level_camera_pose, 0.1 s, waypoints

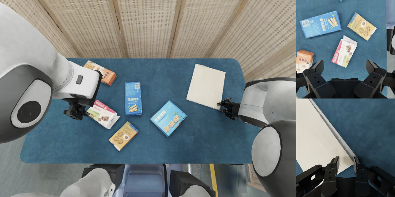R 449 717 216, -21 88 42, 40 47 -79, 30. L -205 419 147, 0 100 4, -15 3 -99, 85. Camera 748, 0 94 35, 100 0 0
R612679304479588542540547421030 L449605287500600504485503401085

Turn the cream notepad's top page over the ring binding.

R612678306480589541539545420030
